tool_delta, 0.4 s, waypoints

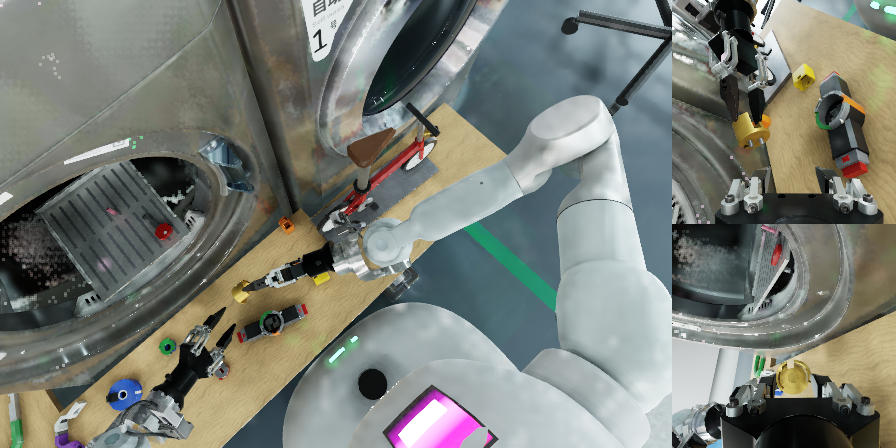R -173 822 131, -91 31 -27, 21 91 35, 41. L -234 868 64, 39 48 79, 24 77 -59, 52. Camera 1180, 0 95 31, 100 0 0

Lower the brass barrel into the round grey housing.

R490476461478476463484 L518506498463490473501
